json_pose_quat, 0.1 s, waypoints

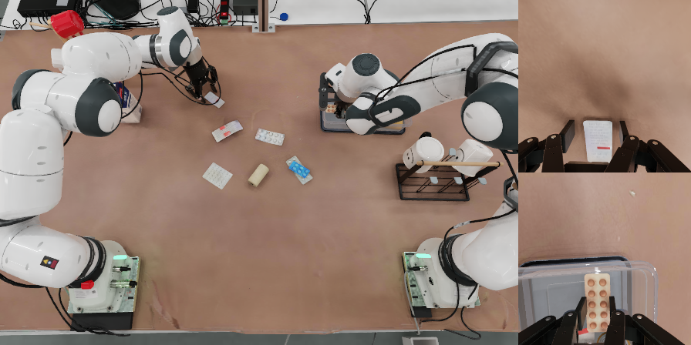R 560 -263 28, 25 -1 -97, 97 -5 25, 32. L 636 231 10, -19 -20 -96, 76 -65 -1, 61. Camera -85 18 1038, 36 1 -93, 0 -100 -2
{"right": {"position": [0.560, -0.263, 0.028], "rotation": [0.092, 0.721, 0.682, 0.087], "gripper": 0.032}, "left": {"position": [0.636, 0.231, 0.010], "rotation": [0.054, 0.899, 0.415, -0.129], "gripper": 0.061}}

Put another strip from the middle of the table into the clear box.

{"right": {"rotation": [0.091, 0.721, 0.681, 0.087], "gripper": 0.000}, "left": {"position": [0.637, 0.229, 0.002], "rotation": [0.053, 0.899, 0.416, -0.129], "gripper": 0.060}}
